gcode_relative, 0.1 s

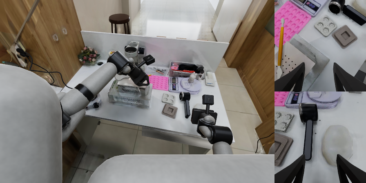R 468 -252 98, 81 -12 -58, -15 -99 0, 48. L 588 20 205, 27 -55 -79, -89 -45 1, 44. Base. Camera 62 58 679, 69 1 -72, 0 -100 -1

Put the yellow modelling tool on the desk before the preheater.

T1 G91 G1 X0.0 Y0.0 Z0.0 A0.0 B0.0 C0.0 S47.6
T2 G91 G1 X0.0 Y0.0 Z0.0 A0.0 B0.0 C0.0 S44.2
M100 (base) 5.1 -0.7 0.1
